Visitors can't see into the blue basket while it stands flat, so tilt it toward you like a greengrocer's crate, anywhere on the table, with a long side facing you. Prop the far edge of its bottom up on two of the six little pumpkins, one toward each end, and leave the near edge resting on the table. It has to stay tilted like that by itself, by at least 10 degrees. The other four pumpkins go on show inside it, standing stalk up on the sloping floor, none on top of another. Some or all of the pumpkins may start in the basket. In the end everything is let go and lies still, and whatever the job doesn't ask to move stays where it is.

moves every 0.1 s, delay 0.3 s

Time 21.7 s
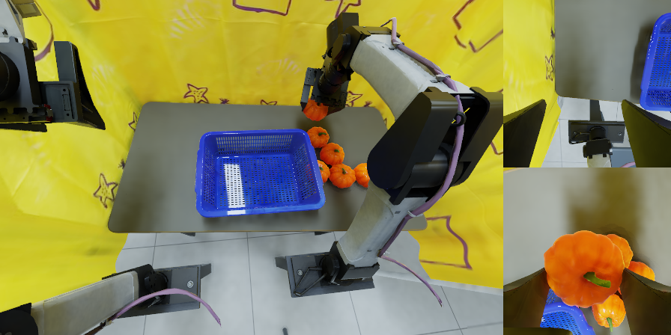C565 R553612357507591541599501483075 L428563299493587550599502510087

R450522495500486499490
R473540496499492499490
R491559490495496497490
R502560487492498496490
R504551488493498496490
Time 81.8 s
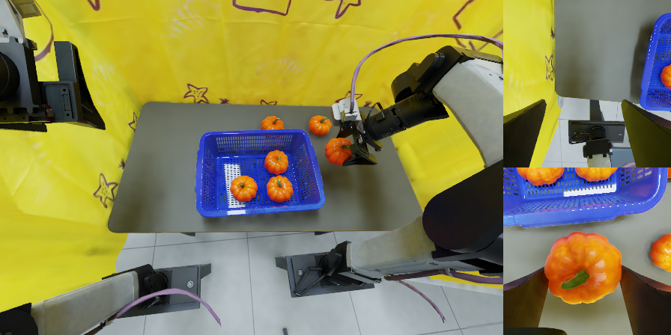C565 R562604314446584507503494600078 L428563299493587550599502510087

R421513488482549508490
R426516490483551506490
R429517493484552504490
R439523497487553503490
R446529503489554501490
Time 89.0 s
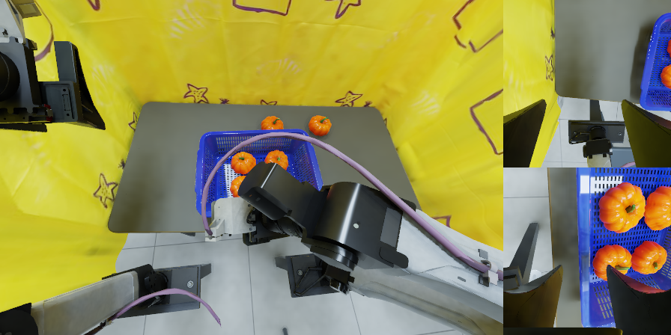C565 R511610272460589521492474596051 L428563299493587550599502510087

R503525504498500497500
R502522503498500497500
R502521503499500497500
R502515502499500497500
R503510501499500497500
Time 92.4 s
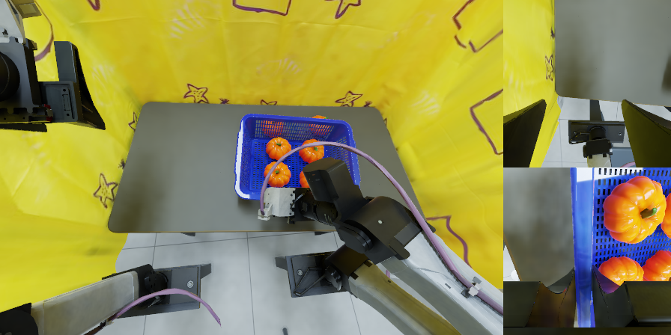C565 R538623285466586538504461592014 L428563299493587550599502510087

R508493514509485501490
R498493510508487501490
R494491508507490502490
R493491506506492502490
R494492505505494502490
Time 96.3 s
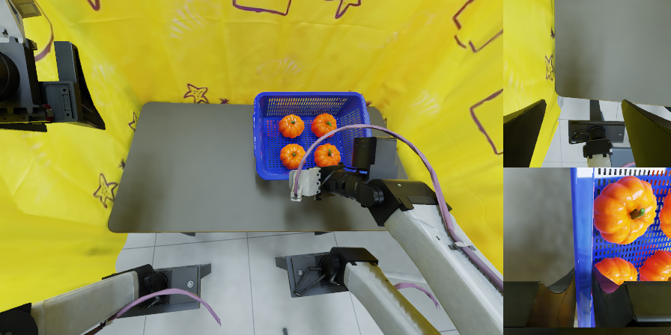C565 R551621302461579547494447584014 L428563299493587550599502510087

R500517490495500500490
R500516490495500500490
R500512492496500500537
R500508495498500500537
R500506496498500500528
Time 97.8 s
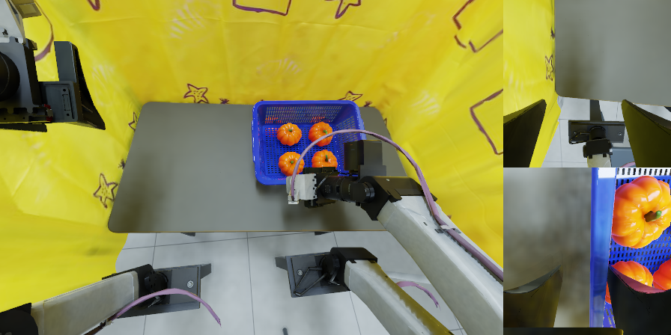C565 R550628297461586532494463593050 L428563299493587550599502510087

R501488513476501498500
R500491515480500497500
R500495516488500498500
R500498520495501498500
R500501520
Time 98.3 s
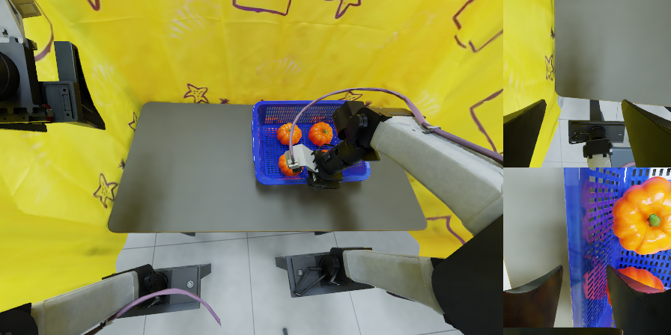C565 R550624298463592492493506600050 L428563299493587550599502510087

R500502521
R500501518
R500499515
R500497513503500499500
R500496513503500499500
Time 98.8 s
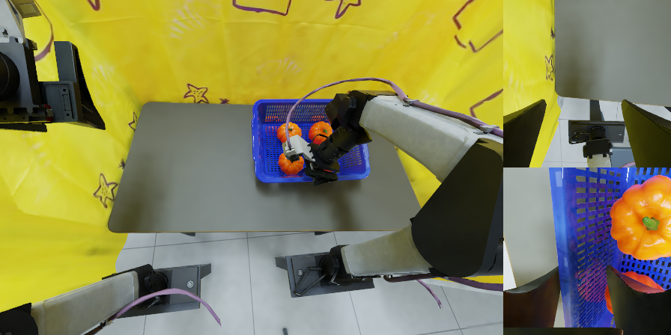C565 R550625302463591482493517598050 L428563299493587550599502510087

R500496513503500499500
R500496512503500499500
R500497508
R500499505
R500500503
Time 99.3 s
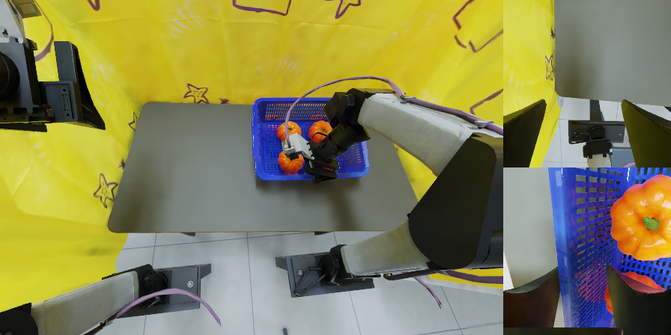C565 R550625303464592482493516598050 L428563299493587550599502510087

hold
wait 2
R500500498501500500508
R500500495500500500508
R500492497500500500505
R500485498
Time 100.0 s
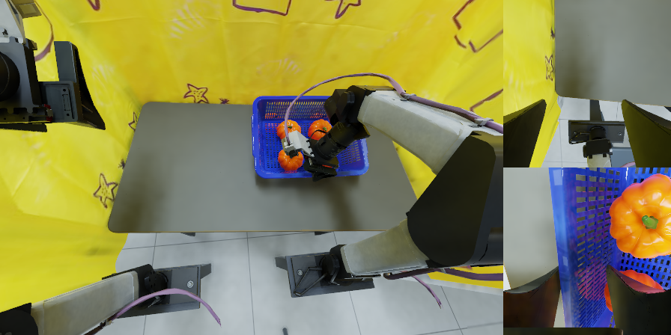C565 R550625305464592484493515599052 L428563299493587550599502510087

R499475502
R499470504
R499463504
R500459503
R504460503502512501500
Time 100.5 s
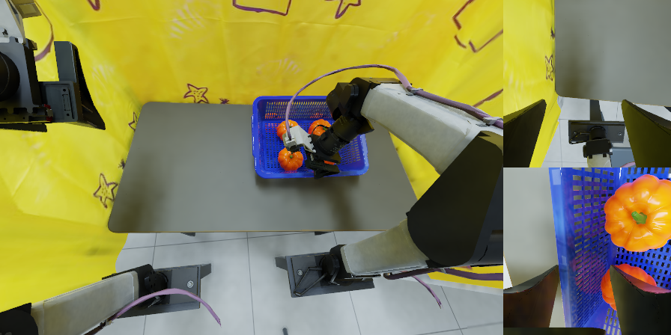C565 R550620307465592484493514599058 L428563299493587550599502510087

R507464501503523501500
R510463497503534501508
R512457495505540502508
R512453495506543503509
R512454495505544503500
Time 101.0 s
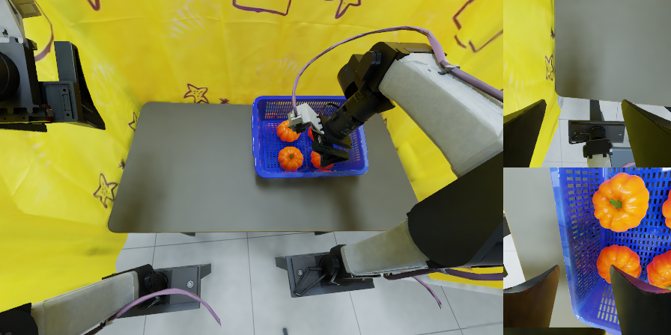C565 R551606310464593491504512599060 L428563299493587550599502510087

R511457495504544504506
R512458495504545503500
R514458495504546503507
R516457495505546502505
R517458495505546502507
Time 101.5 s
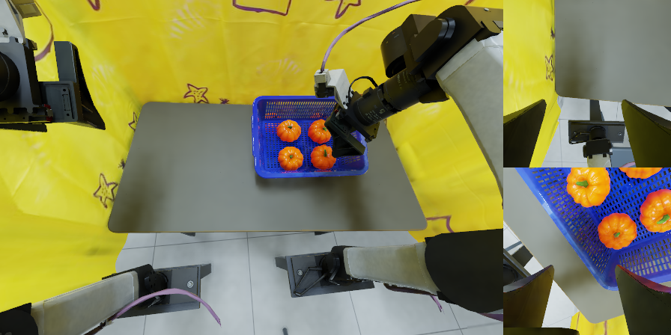C565 R556590311465592517553504585072 L428563299493587550599502510087

R517459494505546501500
R517462492505544501506
R517464489504542501500
R514471487503534501500
R512478488503528501500
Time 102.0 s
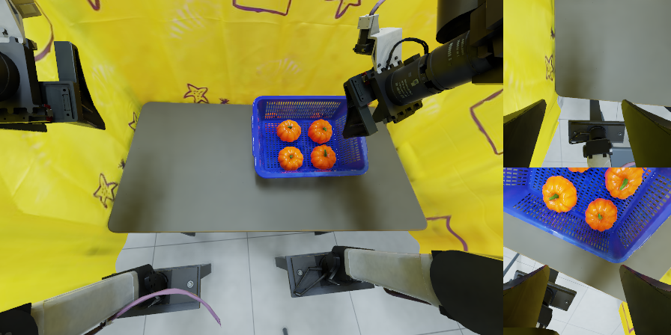C565 R561575313480590540589500546083 L428563299493587550599502510087

R509487489502518500500
R507492490501511500500
R505494490501507500500
R504494491501504499500
R504494491501503499500
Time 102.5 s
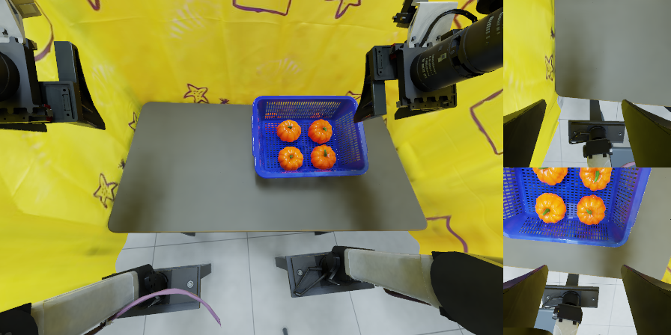C565 R564566312493588547599500514085 L428563299493587550599502510087

R504495491501503499500
R503495493
R502496495
R502499497
hold
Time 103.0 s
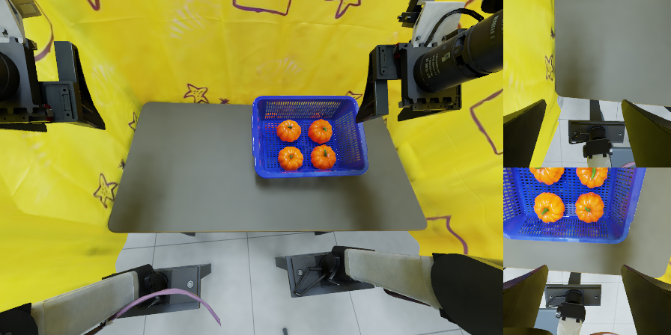C565 R564565311495588547600500510085 L428563299493587550599502510087

hold
hold
hold
hold
hold
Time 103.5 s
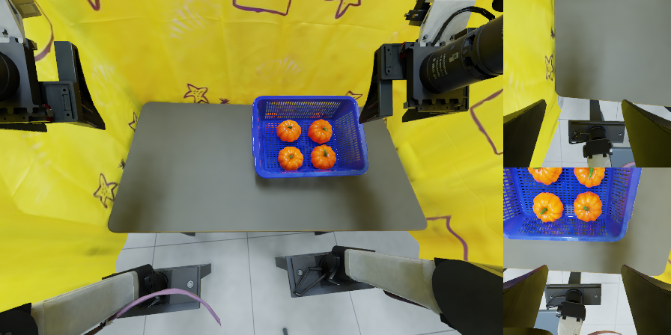C565 R565565310496588548600500508085 L428563299493587550599502510087

hold
hold
hold
hold
hold
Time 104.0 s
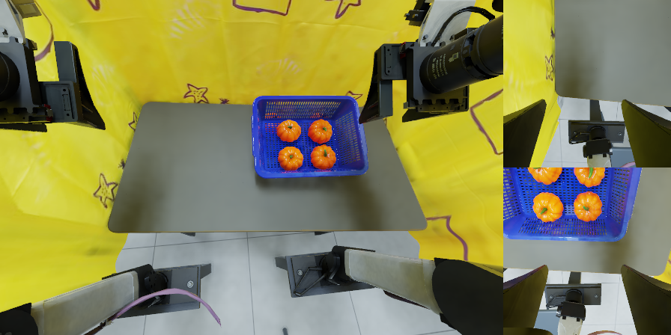C565 R565565310496588548600500508085 L428563299493587550599502510087

hold
hold
hold
hold
hold
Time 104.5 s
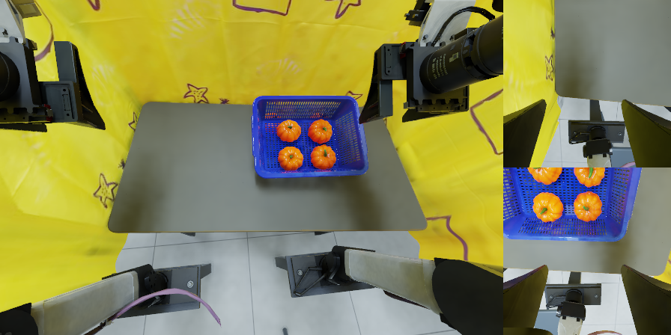C565 R565565310496588548600500508085 L428563299493587550599502510087

done
